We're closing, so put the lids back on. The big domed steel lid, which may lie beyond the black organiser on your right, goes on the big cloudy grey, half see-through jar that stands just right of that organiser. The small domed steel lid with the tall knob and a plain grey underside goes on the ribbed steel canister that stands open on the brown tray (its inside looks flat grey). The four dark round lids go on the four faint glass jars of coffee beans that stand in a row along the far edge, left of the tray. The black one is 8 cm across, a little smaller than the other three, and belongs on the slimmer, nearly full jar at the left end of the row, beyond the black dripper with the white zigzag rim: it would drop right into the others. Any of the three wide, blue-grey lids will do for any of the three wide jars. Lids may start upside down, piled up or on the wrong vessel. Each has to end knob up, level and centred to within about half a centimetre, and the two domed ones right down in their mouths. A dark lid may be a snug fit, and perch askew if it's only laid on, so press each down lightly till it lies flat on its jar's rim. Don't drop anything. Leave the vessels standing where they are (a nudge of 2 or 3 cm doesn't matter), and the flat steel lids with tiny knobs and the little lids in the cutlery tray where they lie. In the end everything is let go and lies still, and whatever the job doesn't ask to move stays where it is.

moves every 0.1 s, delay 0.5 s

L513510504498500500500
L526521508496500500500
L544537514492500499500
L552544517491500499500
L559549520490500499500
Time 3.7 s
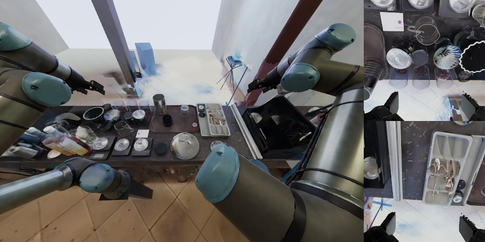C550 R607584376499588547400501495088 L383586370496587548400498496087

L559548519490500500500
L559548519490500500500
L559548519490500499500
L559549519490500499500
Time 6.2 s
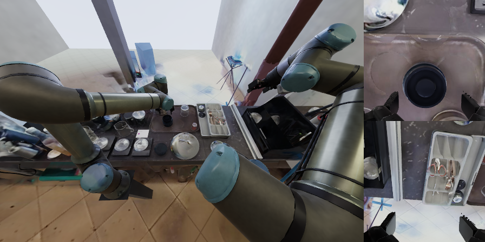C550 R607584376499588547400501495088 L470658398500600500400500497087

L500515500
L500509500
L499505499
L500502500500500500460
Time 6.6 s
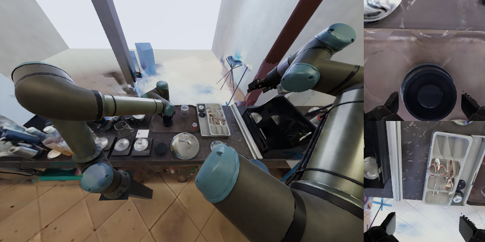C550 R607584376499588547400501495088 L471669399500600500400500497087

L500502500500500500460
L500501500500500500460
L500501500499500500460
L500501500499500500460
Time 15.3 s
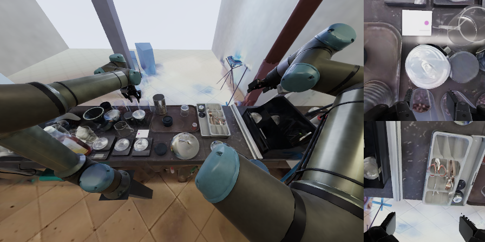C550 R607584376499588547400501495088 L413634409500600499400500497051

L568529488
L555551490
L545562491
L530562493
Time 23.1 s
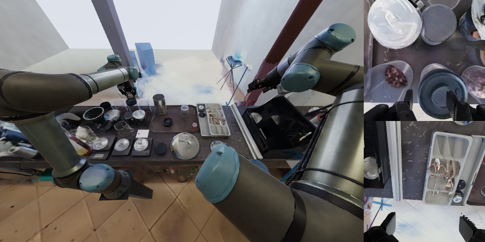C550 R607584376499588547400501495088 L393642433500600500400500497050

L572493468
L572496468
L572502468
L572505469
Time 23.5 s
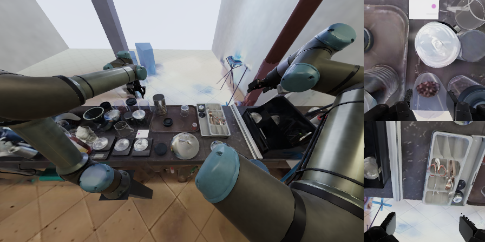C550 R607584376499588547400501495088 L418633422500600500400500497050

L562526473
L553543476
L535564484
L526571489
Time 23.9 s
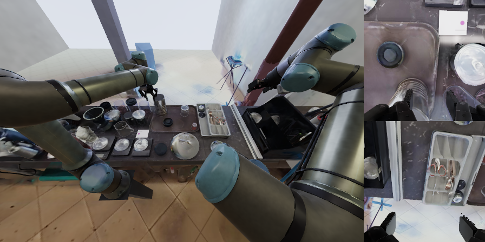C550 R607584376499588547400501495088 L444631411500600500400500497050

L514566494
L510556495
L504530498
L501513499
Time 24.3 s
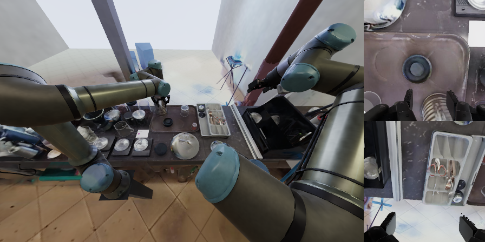C550 R607584376499588547400501495088 L466641401500600500400500497050

hold
hold
L500516500
L499534500
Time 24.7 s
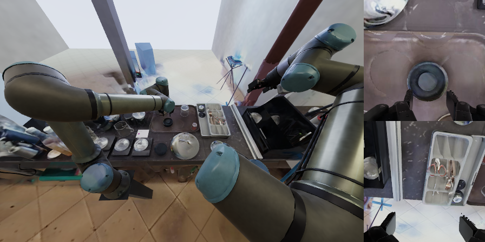C550 R607584376499588547400501495088 L471663399500600500400500497050

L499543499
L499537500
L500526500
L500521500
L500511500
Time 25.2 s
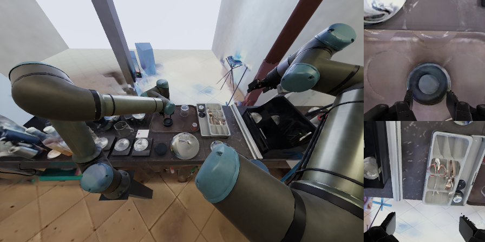C550 R607584376499588547400501495088 L471668399500600500400500497050

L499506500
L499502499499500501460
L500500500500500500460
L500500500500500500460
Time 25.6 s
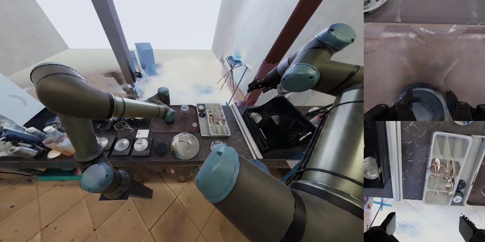C550 R607584376499588547400501495088 L471680398500600500400500497050

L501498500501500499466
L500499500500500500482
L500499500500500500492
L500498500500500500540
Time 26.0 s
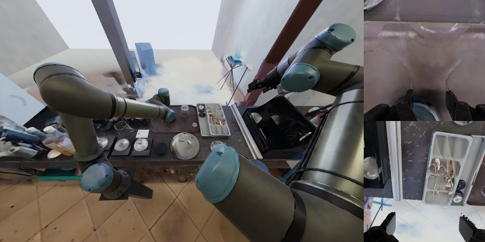C550 R607584376499588547400501495088 L471682398500600500400500497041

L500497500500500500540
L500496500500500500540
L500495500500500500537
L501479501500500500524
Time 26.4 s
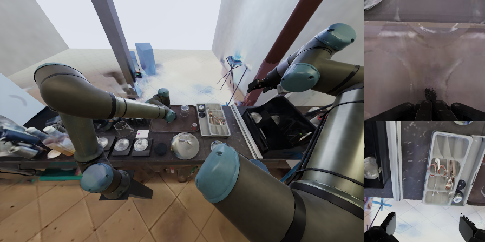C550 R607584376499588547400501495088 L471682398500600500400500497000

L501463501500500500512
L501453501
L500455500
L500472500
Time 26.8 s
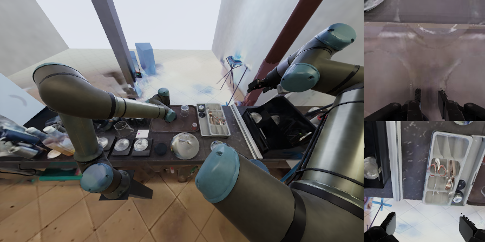C550 R607584376499588547400501495088 L471681398500600500400500497033

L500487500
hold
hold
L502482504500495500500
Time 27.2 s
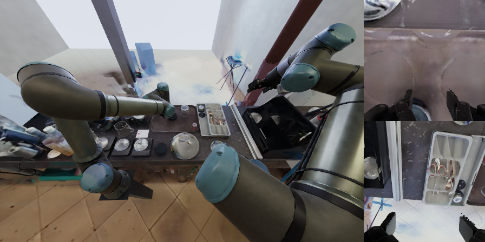C550 R607584376499588547400501495088 L471669398500600500400500497051

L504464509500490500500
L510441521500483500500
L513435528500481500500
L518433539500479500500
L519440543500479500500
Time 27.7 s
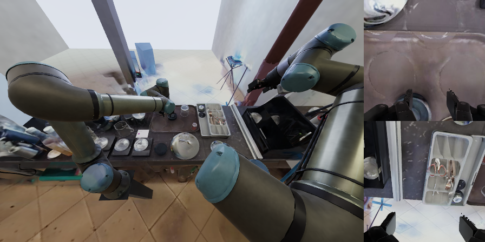C550 R607584376499588547400501495088 L471663398500600500400500497051

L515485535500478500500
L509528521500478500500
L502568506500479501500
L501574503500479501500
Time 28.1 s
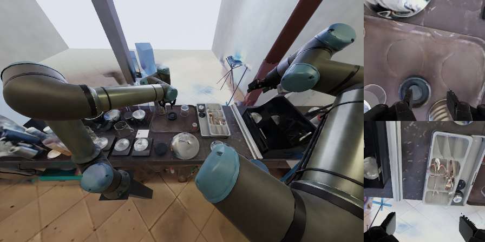C550 R607584376499588547400501495088 L475644406500600500403500477051

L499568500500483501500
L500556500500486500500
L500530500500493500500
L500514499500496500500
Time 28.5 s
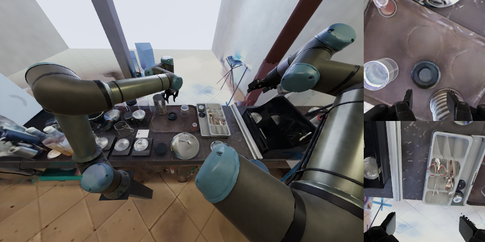C550 R607584376499588547400501495088 L480641417500600500412500452051

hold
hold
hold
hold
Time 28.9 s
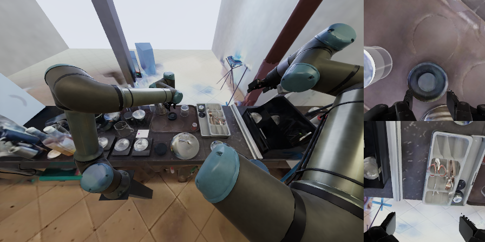C550 R607584376499588547400501495088 L480663417500600500424500435051

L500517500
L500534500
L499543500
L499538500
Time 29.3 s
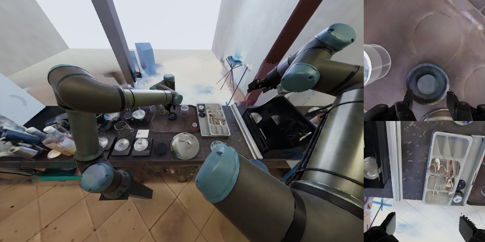C550 R607584376499588547400501495088 L480665417500600500425500433051

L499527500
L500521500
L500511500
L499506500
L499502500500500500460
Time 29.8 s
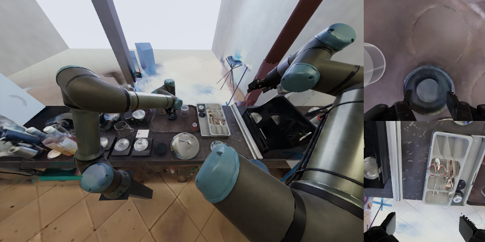C550 R607584376499588547400501495088 L480675417500600500425500433051

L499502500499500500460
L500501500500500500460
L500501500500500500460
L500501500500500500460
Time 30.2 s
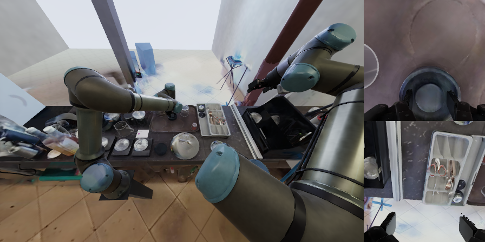C550 R607584376499588547400501495088 L480682417500600500425500433051

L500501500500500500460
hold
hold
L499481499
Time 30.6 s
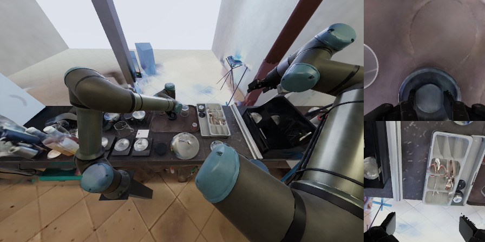C550 R607584376499588547400501495088 L480682417500600500425500433042

L499461499
L500434500
L501423501
L498416502500502500490
L495417502500504500490
L485421504500508500490
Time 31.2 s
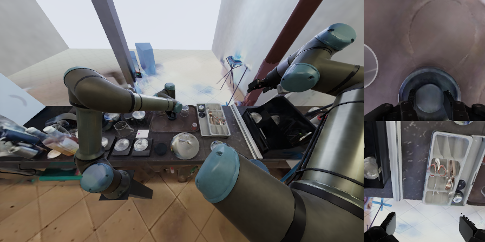C550 R607584376499588547400501495088 L480679417500600500425500433042

L477423504501510499490
L454444508501512499490
L437464510501512499490
L422486512500511500490
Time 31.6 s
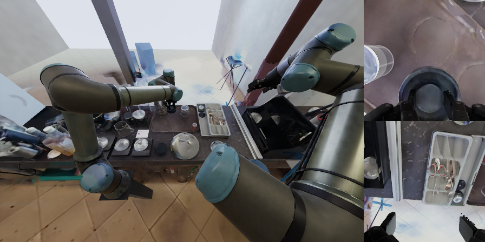C550 R607584376499588547400501495088 L480653417499600499425499434042

L421493512500511500490
L420499512500511500490
L421499512501511500490
L421502512501511500490
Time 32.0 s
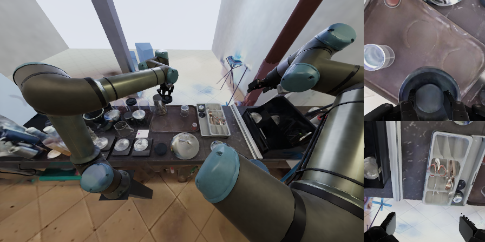C550 R607584376499588547400501495088 L469629419500600500417500444042

L421505512500511499490
L421510512500511499490
L423513512500510500490
L423515512501510500490
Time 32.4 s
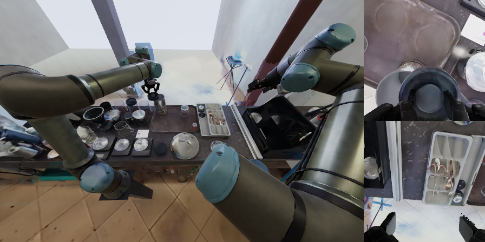C550 R607584376499588547400501495088 L440627424500600500410500457042

L422516512500511500490
L422516512500511500490
L423516513500511500490
L423516512501510500490
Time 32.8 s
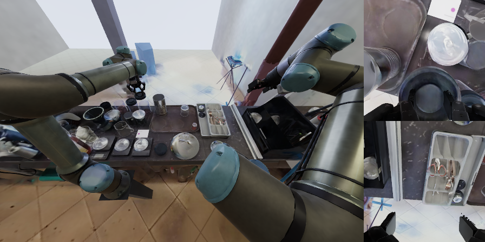C550 R607584376499588547400501495088 L412630428500600500405500469042

L423515513501511500490
L435512510500509500490
L447510509500508500490
L472505505500504500490
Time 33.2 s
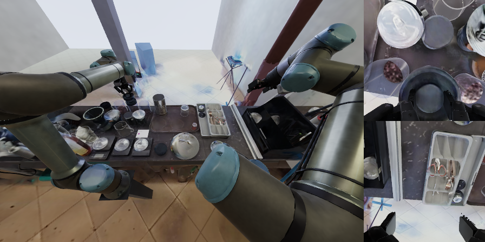C550 R607584376499588547400501495088 L384636432500600500402500483042

L488502503
hold
hold
hold
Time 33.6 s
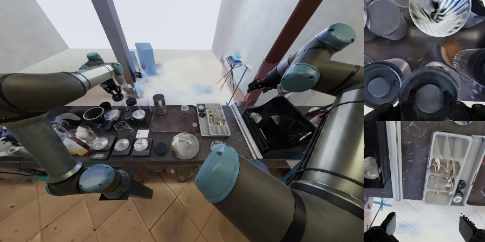C550 R607584376499588547400501495088 L358641436500600500400500495042

L500511501
L499522501
L499529500
L500526499
L500520499
L500516499
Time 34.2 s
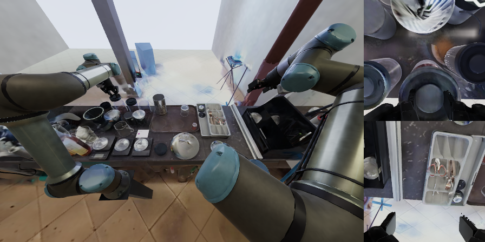C550 R607584376499588547400501495088 L353642437500600500400500498042

L500511499
L500509499
L500505499
L500503499
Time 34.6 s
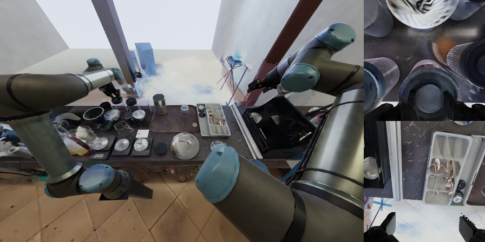C550 R607584376499588547400501495088 L353651437500600501400500498042

L500502499
L500502499
L500502499
L500502498
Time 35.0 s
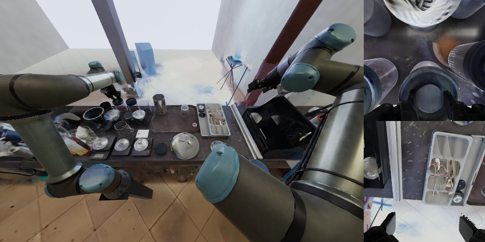C550 R607584376499588547400501495088 L353654437500600501400500498042

L500502498
L500502498
L500502499
L500502499
L500502498
L500502498
L500502498
R494513493500491499461 L500502499499500500514
R488525486499481499461 L500501499499500500509
R479544476498468498463 L500500498499500500509
R475551473498462498480 L500498499
R472558469498458497500 L500487500
R473557469498458497500 L500477500
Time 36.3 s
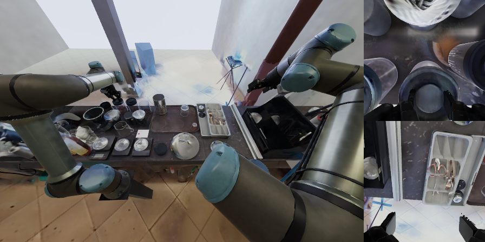C550 R607584376498588547400501494087 L353654437500600501400500498042

R473558468498458497500 L500470501
R473559468498458497500 L500471500
R473558468498458497500 L500481500
R472558468498458497500 L500490500
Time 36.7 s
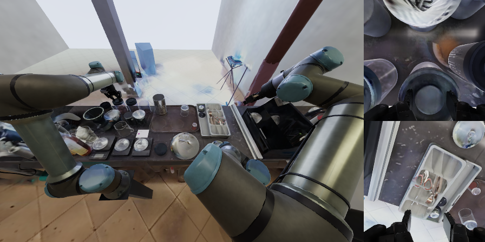C550 R600599368483589541410503457049 L353654437500600500400500498050

R473558467498458497500
R473558467498458497500
R474558468498458497500
R474557468497458497500
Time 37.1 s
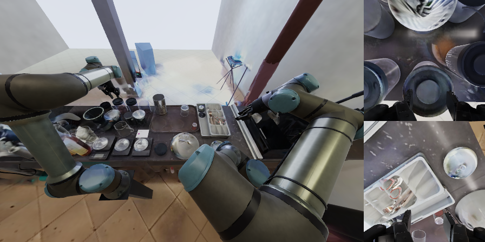C550 R590620356468591526444504417049 L353646437500600500400500498050

R479548474498465498500
R483538479498472498500
R491519490499486499500
R496509495499494499500
